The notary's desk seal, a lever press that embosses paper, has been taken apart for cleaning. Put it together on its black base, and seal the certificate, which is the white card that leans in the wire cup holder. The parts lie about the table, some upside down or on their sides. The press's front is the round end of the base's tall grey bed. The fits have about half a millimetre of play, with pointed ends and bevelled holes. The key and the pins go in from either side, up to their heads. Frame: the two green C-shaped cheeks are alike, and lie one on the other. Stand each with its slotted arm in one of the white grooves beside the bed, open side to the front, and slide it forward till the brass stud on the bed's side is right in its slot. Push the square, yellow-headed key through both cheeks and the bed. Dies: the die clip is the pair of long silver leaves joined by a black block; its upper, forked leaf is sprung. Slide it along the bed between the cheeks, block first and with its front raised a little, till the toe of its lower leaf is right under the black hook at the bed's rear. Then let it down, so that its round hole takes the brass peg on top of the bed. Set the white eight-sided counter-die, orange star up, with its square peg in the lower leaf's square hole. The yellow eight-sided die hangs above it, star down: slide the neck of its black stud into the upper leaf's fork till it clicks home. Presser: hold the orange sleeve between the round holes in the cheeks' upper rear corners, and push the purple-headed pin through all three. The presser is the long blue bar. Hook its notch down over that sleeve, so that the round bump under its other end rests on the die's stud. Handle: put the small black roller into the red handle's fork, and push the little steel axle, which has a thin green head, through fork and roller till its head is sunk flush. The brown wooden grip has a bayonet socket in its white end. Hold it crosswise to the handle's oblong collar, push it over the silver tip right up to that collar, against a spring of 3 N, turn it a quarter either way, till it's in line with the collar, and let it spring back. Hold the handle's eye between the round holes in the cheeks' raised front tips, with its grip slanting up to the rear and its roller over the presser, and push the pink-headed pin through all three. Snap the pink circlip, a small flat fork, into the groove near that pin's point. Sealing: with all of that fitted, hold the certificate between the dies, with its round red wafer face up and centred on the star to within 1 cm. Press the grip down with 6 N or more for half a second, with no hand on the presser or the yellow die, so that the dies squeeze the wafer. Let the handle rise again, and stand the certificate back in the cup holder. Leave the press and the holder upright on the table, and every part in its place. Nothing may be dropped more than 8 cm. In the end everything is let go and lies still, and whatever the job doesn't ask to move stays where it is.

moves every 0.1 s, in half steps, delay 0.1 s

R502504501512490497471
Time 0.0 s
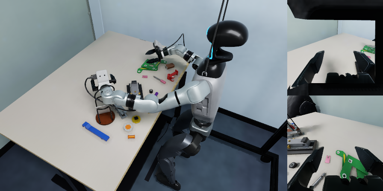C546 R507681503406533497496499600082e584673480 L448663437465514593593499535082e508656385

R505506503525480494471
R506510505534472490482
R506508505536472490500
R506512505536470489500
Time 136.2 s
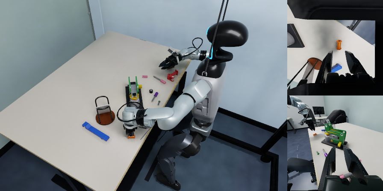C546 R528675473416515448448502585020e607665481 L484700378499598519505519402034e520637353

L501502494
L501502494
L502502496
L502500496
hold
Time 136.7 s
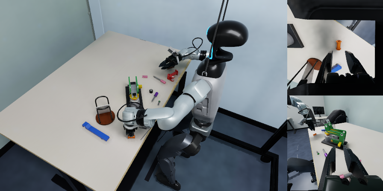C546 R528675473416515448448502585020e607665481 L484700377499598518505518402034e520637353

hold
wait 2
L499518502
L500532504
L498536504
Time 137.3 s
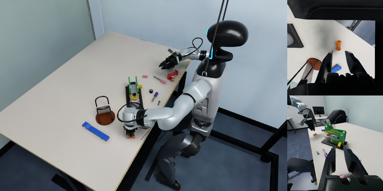C546 R528675473416515448448502585020e607665481 L484701378499598519506519402034e520637353

L497530501
L496526503
L497524501
L498516499
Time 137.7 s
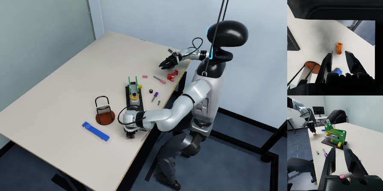C546 R528675473416515448448502585020e607665481 L484706378499598519506519402034e519640354

L498514499
L500516500
L500514500
L500514500
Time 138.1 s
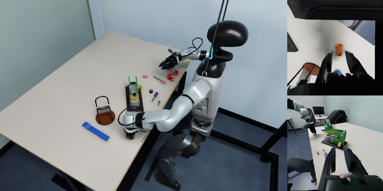C546 R528675473416515448448502585020e607665481 L484708378499598519506519402034e519642354

L499516502
L501514503
L501508498
L501504498499500497466
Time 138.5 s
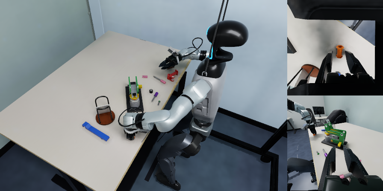C546 R528675473416515448448502585020e607665481 L484710379499598519506519402034e518643355

L501502498499502497466
L500502500500502500479
L502502501500502500487
L499500502500500500487
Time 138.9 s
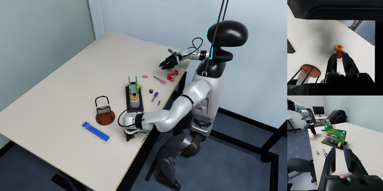C546 R528675473416515448448502585020e607665481 L484711378499598518506518402014e518643355

L500500500500500500487
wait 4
R496514489508490493508 L500490500
R495530478517480484508 L501478498
R496546471525474476505 L499462506502496496490
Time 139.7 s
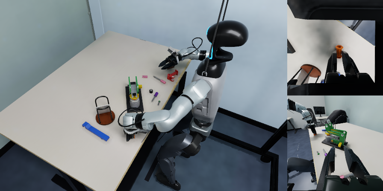C546 R527675472418517446445501584025e606665482 L484710378499598518506518402014e518642355

R500556471525474474500 L500452513508492493490
R500556471525472474500 L502454528514480485490
R500556471526472473500 L503458530519470478490
R500556471525472472500 L503462541524466474490
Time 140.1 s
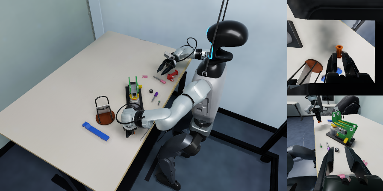C546 R526681467429532438433497574027e601664485 L484704380501598520511520403014e518640355

R501558470525474472500 L503464541524466474490
R501556470524474474500 L502464543524466474490
R500556471525474474500 L500462542525466474490
R500554471525472474500 L499462544525464474490
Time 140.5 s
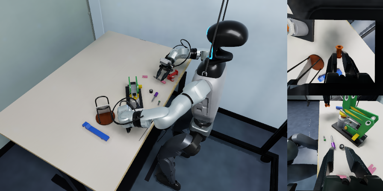C546 R525689461448553433420497560027e592663487 L484697386511593535536529411014e517640356

R500554471526472473500 L498460546525464474490
R500550476518482480500 L498460546525466474490
R499548479513490486500 L496458545525466474490
R498532490505496494500 L495458542525466474490
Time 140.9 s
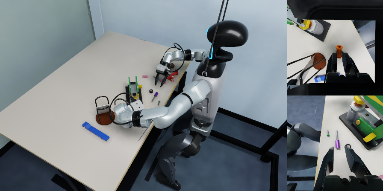C546 R524696456465566434412501547027e584663487 L484692393516586549558532425014e516640357

R497514496 L497456543525464474490
R496502503 L497456543525466474490
R496498500 L497458543523466475490
R496498500 L496458545525466474490
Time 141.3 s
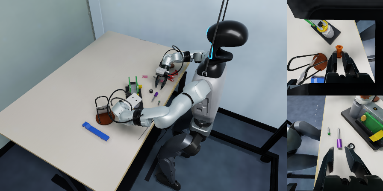C546 R525699456468568434411503546027e583664486 L484687398517577561574531441014e517639356

R496500500 L495456544525464476490
L495454544525464474490
L495456544525466474490
L495454544527466475490
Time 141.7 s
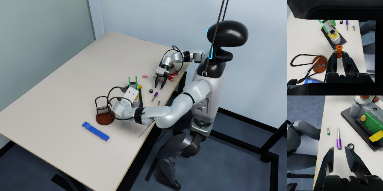C546 R524699456467568434411502546027e583664486 L484681406513565575590523464014e518637355

L495454544526466477490
L497466530518478484490
L498470528516480485490
L496470527515480487490
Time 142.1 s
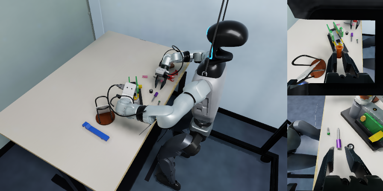C546 R524699456467568434411502546027e582664486 L484676412506555583597515483014e520635354

L496468527516480485490
L497474521511488490490
L496476518512490494490
L497476516511490496490
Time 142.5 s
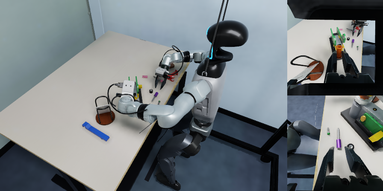C546 R524699456467568434411502546027e582664486 L484673415502549587600507493014e520634353

L496474518512488494490
L499478517511488492490
L497478516511488492490
L497476516510490494490
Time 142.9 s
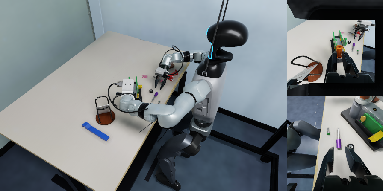C546 R524699456467568434411502546027e582664486 L484671417498546589600503501014e521634353

L497482512508494497490
L498484508
L497486505
L498488504
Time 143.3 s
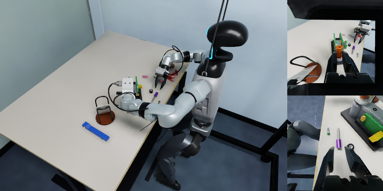C546 R524699456467568434411502546027e582664486 L484670418496544590600500504014e521633353

L498488504
L498488504
L498490504
L499494502
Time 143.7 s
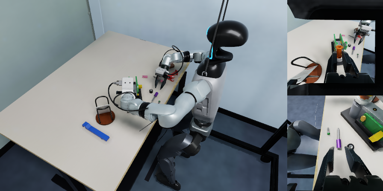C546 R524699456467568434411502546027e582664486 L484669419496543590600500504014e521633353

hold
hold
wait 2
R494514493
R493524488
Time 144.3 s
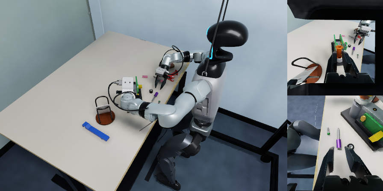C546 R524700455468568434411502546027e582665486 L484669419496542591600501504014e521633353

R490530484
R494528490
R495524491
R498522495
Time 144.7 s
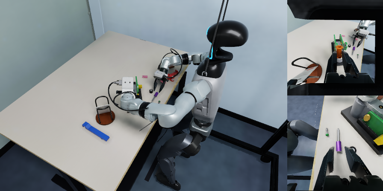C546 R522703453467568434411501545027e580667484 L484669419496542591600501504014e521633353

R499520493
R499516493
R499514493
R499516493
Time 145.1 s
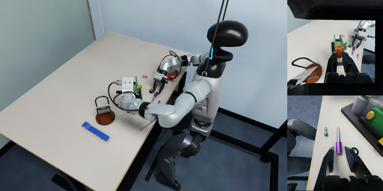C546 R521706452467568434411501546027e580668483 L484669419496542591600501504014e521633353

R499514493
R502510496
R503506499
R503504499502500501473
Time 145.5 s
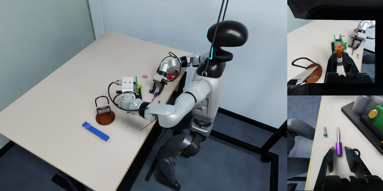C546 R521708451467568434411501546027e579669482 L484669419496542591600501504014e521633353

R503504499502500501473
R503502499500500500485
R504502500501500498485
R504502500501500498485
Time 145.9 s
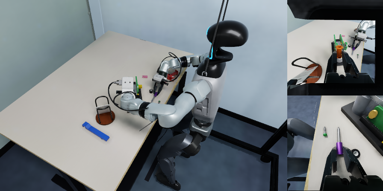C546 R521708451467568435411500546016e579669482 L484669419496542591600501504014e521633353

R503502499
hold
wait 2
R502490501 L501484516493510510490
R502480501 L501468531487520523490
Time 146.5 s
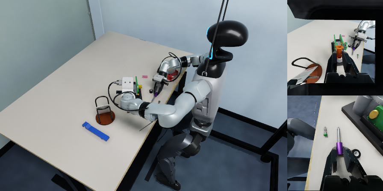C546 R521708451467568435411500546016e579669483 L484668419496542591600502504014e520633353

R507466503498502499490 L501466540481528531490
R512454503494502499490 L500478538479528530490
R532454511486508498490 L499490535478526527490
R554464517481514493490 L498498532481522526490
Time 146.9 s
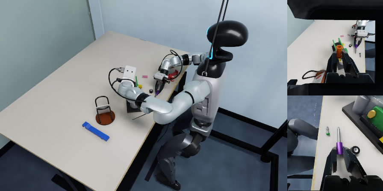C546 R523705452468570436412502547016e581667484 L484661426502548588598516489014e517633356

R552472516482514496490 L496502522483516521490
R545466517478518496490 L496506527484520524490
R546464520475522492490 L497508534483524527490
R540462523472528489490 L499512539478528532490
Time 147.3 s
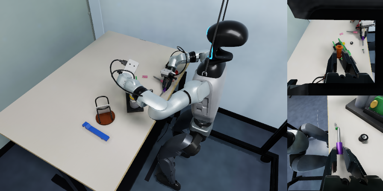C546 R535702456467566432418516555016e592664486 L484660432507557582591530472014e513634363

R524460520469528490490 L495514538478528532490
R507462517469530490490 L495518538478528532490
R500464518470530488490 L495520539480528533490
R496466518469530485490 L495520539479528534490
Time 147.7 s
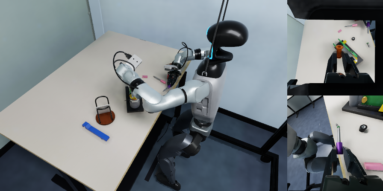C546 R541698460461558428431534564016e600660486 L484661440510567574578542452014e508634371

R491468518469532485490 L495520539479528534490
R489470519469532485490 L495522539479528534490
R487470518470532484490 L495522539479528534490
R482470518470532484490 L496524540479528534490
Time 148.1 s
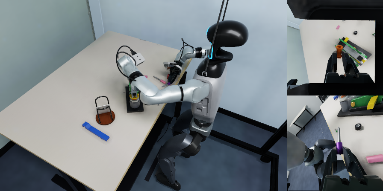C546 R540694462454550426447552568016e601659487 L483664448508576565559549435014e506634381

R479470517470532484490 L496526540479528534490
R471468515471532486490 L495532539479530534490
R466468510469532485490 L492536540478530536490
R450468507469530485490 L492544540478530536490
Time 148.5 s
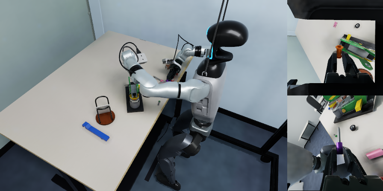C546 R538691464447544428467567566016e599660487 L484668456504583555536550421014e505634391

R440468505467530485490 L492552540480528537490
R427470501469530485490 L492556536482526533490
R430474498473526487490 L490552531484522530490
R436476496477520491490 L491540524486518524490
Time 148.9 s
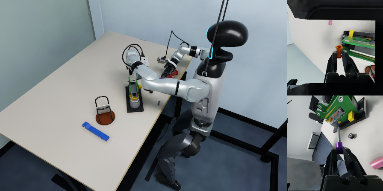C546 R527687464439539431485580558016e592663487 L484677463497589546513546412014e507635402

R447480499483516494490 L490522513491510518490
R454482498486514496490 L492508503495504511490
R461484499488510497490 L496498500497502505490
R466482497489508499490 L497498501
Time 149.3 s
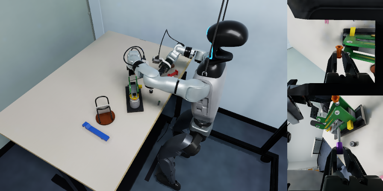C546 R519686464436537433494585553016e585665486 L483681465493590543504543410014e509637407

R474484499491506500490 L497498501
R479486497493504501490 L498498504
R479486499496502505490
R475486497496502505490
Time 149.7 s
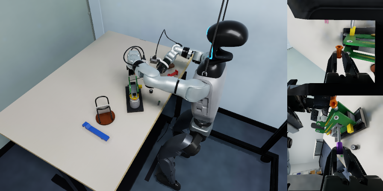C546 R515685463435537434498586551016e581665485 L483681465493590542504543410014e509637407

R475486497
R476488500
R484490501
R488490501
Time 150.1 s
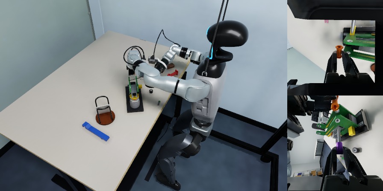C546 R513685463434536434498587549016e579665485 L482681465492590542503542409014e509636407

R490488502
R491488500
R491488500
R491488500
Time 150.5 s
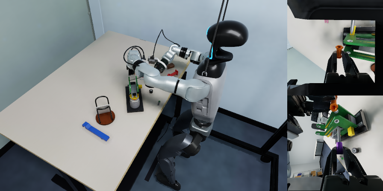C546 R512685463434537434498587550016e578665485 L482681465492590542503542409014e509636407

R493488501
R496490500
R497496501
R498496499
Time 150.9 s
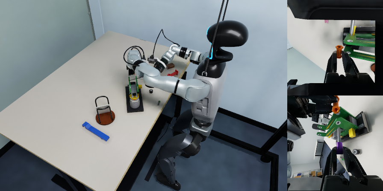C546 R511684463434535434497587549016e578665485 L482681465492590542503542409014e509636407

hold
hold
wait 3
L502500496
L503502493502500496490
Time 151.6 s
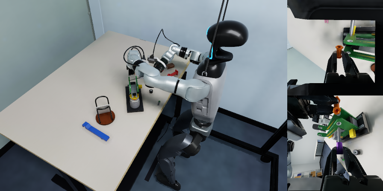C546 R511684463433535434497587549016e578665485 L482681465492590542503542409014e509636407

L504508491
L503512488
L504512491
L505508494
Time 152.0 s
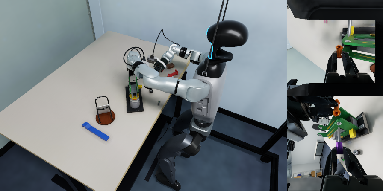C546 R511684463433535434497587549016e578665485 L483682464493590543503543410014e508637405

L507508494
L505508494
L503510493500496496490
L501510494502494492490
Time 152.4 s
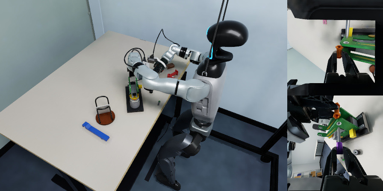C546 R511684463433535434497587549016e578665485 L484682463493590543503543410014e508637403

L500508491501490489490
L500508491502490487490
L501508489502492492490
L501512489503494495490
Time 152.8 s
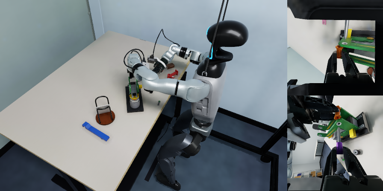C546 R511684463433535434497587549016e578665485 L484684462495590542508543410014e507638403

L500508491
L503510493
L501512489
L501512489
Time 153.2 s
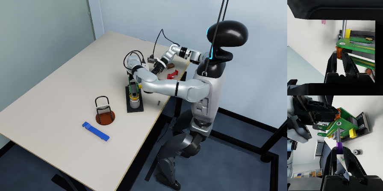C546 R511684463433535434497587549016e578665485 L484685461496590543511544411014e507638401

L501508494
L500504496
L500504496
L499504497
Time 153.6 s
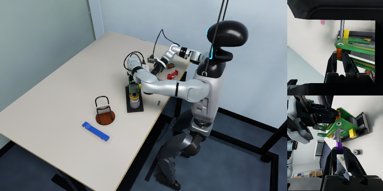C546 R511684463433535434497587549016e578665485 L484686460496590543511544411014e506639400

L499504497
hold
hold
hold
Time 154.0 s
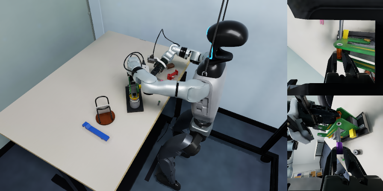C546 R511684463433535434497587549016e578665485 L484686460496590543511543411014e506639399

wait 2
R497500501499500502490
R495502502498500504490
R492502503
R491506505
R490504502
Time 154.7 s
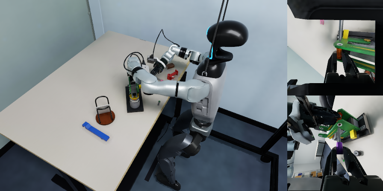C546 R510683463433532434495588548016e578665484 L484686460496590543511543411014e506639399

R488504501
R488504501
R487504500
R487504500
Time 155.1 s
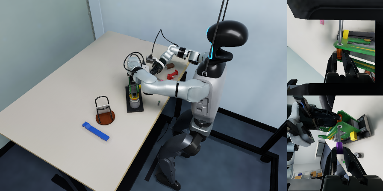C546 R508683463433532433495588548016e576665484 L484686460496590543511543411014e506639399

R487504500
R487502500
R485502499
R483502499
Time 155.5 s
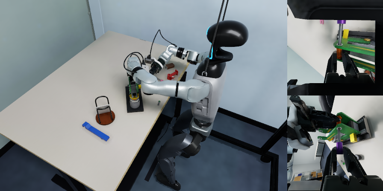C546 R506684463433533434496588548016e574664484 L484686459496590543511543411014e506639399

R482500500
R482500500
R485500499
R485500499
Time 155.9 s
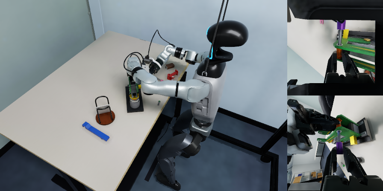C546 R504684462433533434496588548016e571664483 L484687459496590543511543411014e506639399

R483500499
R480500499
R485500499
R485500499
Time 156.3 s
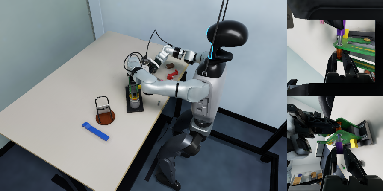C546 R501684462433533434496588548016e568663482 L484687459496590543511543411014e506639399

R485500499
R482500500
R485500499
R485500499
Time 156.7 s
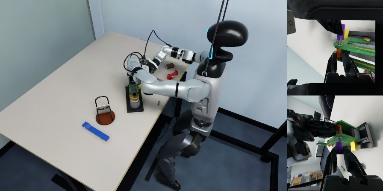C546 R499684462433533434496588548016e566662481 L484687459496590543511543411014e506639399

R483500499
R483500499
R485500499502498501490
R491500500
